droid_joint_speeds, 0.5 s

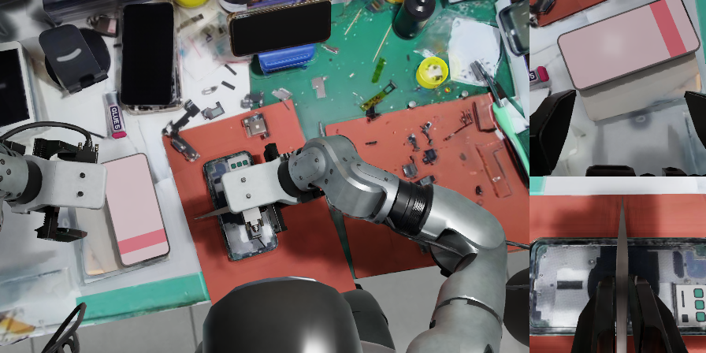R joints -59 -32 49 -9 12 43 59, 230 32 23, -12 63 -77, 99 16 -2, 8. L joints -107 90 -107 10 -37 -10 -77, 251 226 98, -9 -36 -93, -98 21 1, 81. Camera 110 18 910, 17 -2 -99, -13 -99 0

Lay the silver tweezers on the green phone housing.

[0.00, 0.00, 0.00, 0.00, 0.00, 0.00, 0.00, 1.00, 0.00, 0.00, 0.00, 0.00, 0.00, 0.00, 0.00, 0.00]
